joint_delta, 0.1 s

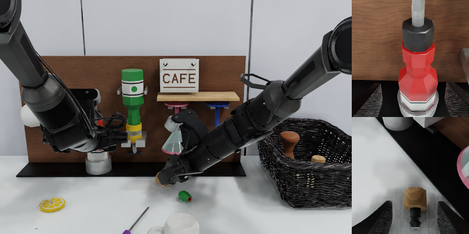R joints 25 140 -96 80 21 -100, 506 26 32, 45 63 -64, 81 -59 -2, 47. L joints -19 128 -71 -37 -33 26, 557 197 88, 91 4 -42, 4 -100 -2, 64. Camera -185 29 355, 96 -2 -28, -2 -100 0

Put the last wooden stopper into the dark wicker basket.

R509535451460491541499 L486458565503489486501
